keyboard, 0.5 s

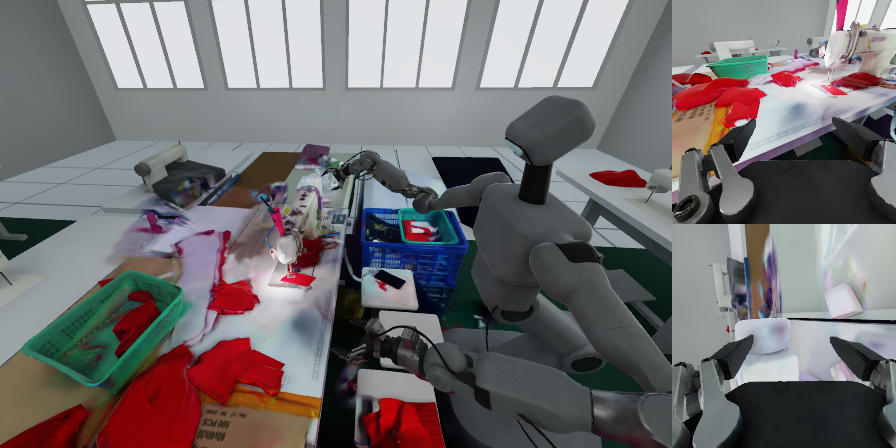R -68 649 1489, -78 58 26, 58 81 -7, 100. L 4 705 519, -81 32 49, 52 0 86, 100. Camera 815, -1 53 85, 100 1 0

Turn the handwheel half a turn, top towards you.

R> a1 r4
